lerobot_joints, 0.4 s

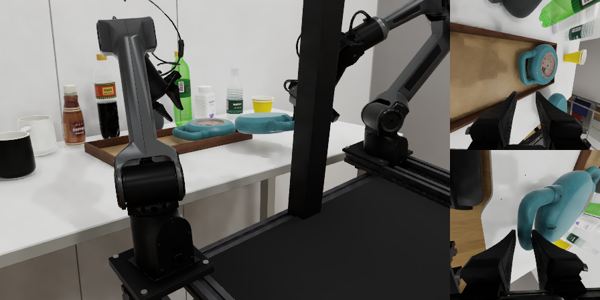R joints 57 55 -23 -37 52 -20, 170 -224 82, 50 -3 -87, 86 16 49, 27. L joints -25 124 -110 -32 61 -14, 428 -8 103, 8 -62 -78, -4 -79 61, 36. Camera -533 597 315, 75 -61 -27, -63 -77 0
{"right_j1.pos": 57.4, "right_j2.pos": 54.7, "right_j3.pos": -22.6, "right_j4.pos": -37.0, "right_j5.pos": 51.8, "right_j6.pos": -20.2, "right_grip.pos": 27, "left_j1.pos": -25.0, "left_j2.pos": 123.6, "left_j3.pos": -110.0, "left_j4.pos": -31.8, "left_j5.pos": 60.6, "left_j6.pos": -14.0, "left_grip.pos": 36}

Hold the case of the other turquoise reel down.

{"right_j1.pos": 48.8, "right_j2.pos": 57.5, "right_j3.pos": -46.9, "right_j4.pos": -1.3, "right_j5.pos": 69.1, "right_j6.pos": -29.2, "right_grip.pos": 0, "left_j1.pos": -25.4, "left_j2.pos": 98.3, "left_j3.pos": -85.7, "left_j4.pos": -23.6, "left_j5.pos": 55.8, "left_j6.pos": 13.4, "left_grip.pos": 35}
